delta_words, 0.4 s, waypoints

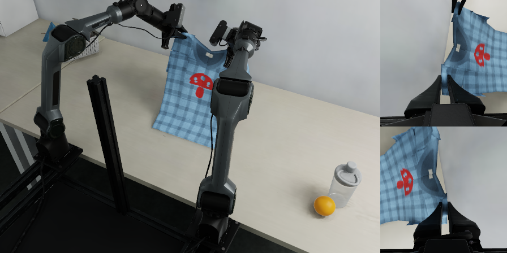R 152 676 1130, -6 69 72, 52 -60 61, 12. L -26 664 1222, 68 65 33, -20 61 -77, 12. Camera 955, 0 67 74, 100 0 0

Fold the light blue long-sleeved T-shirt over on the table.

R right 21 up 80 away 48 tipaway 14 cw 1 tipright 7 close 12 L right 23 up 69 away 50 tipaway 13 ccw 2 tipright 7 close 12
